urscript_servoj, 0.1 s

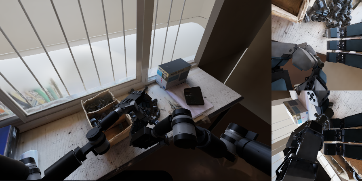R joints 137 -79 -139 -104 -134 -102 85, 424 -77 156, 99 -13 -2, -11 -91 41, 11, tips -112 -70 127, -101 -102 124, -64 -101 117, -43 -121 112. L joints -92 -82 -62 89 -121 6 -95, 439 -74 188, -40 -51 -76, 91 -15 -38, 33, tips -113 68 129, -101 104 130, -79 123 128, -55 142 121. Torso joints 10. Base. Camera 40 1 779, 71 0 -71, 0 -100 0
servoj([2.3893, -1.3804, -2.4329, -1.8128, -2.3301, -1.7800, 1.4749]) # right
rq_move(229) # right
set_thumb([-0.112, -0.070, 0.127]) # right
set_index([-0.101, -0.102, 0.124]) # right
set_middle([-0.064, -0.101, 0.117]) # right
set_ring([-0.043, -0.121, 0.112]) # right
servoj([-1.6026, -1.4318, -1.0831, 1.5600, -2.1039, 0.1097, -1.6623]) # left
rq_move(182) # left
set_thumb([-0.113, 0.068, 0.129]) # left
set_index([-0.101, 0.104, 0.130]) # left
set_middle([-0.079, 0.123, 0.128]) # left
set_ring([-0.055, 0.142, 0.121]) # left
set_torso([0.010])
set_base([0.000, 0.000, 0.0000])

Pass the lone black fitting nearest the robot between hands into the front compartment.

rq_move(232) # right
set_thumb([-0.113, -0.070, 0.127]) # right
set_index([-0.102, -0.102, 0.124]) # right
servoj([-1.5939, -1.4415, -1.0888, 1.5551, -2.0933, 0.1008, -1.6619]) # left
rq_move(184) # left
set_middle([-0.079, 0.124, 0.128]) # left
set_ring([-0.055, 0.141, 0.121]) # left
set_base([0.000, 0.000, -0.0005])
